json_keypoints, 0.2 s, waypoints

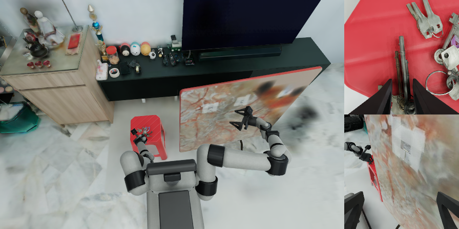R 353 -415 506, 53 76 -37, 82 -57 0, 89. L 469 245 16, 48 11 -87, 50 -85 17, 25. Camera -158 6 1463, 51 -4 -86, -8 -100 -1
{"right": {"points": [289.6, -506.2, 550.6, 308.7, -383.7, 505.7, 398.3, -446.4, 505.9]}, "left": {"points": [411.2, 231.8, 120.7, 479.7, 225.6, 19.9, 457.3, 263.8, 12.4]}}

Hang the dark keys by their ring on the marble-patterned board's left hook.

{"right": {"points": [289.7, -506.5, 550.5, 308.9, -384.0, 505.7, 398.4, -446.7, 505.9]}, "left": {"points": [414.8, 234.1, 117.2, 483.9, 228.9, 16.8, 462.2, 266.5, 9.6]}}
